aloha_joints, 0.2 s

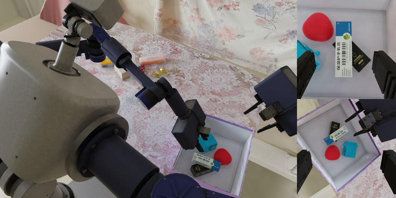R joints 43 26 22 -97 123 108 -121, 360 -408 394, -21 40 -89, 28 90 34, 53. L joints -35 121 7 -68 -71 55 -33, 332 -295 177, 16 -52 -84, -96 -29 0, 45. Camera -126 -449 946, 48 43 -76, 66 -75 -1
[-0.616, 2.119, 0.123, -1.184, -1.233, 0.966, -0.574, 0.54, 0.744, 0.456, 0.379, -1.695, 2.147, 1.886, -2.116, 0.65]

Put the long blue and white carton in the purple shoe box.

done
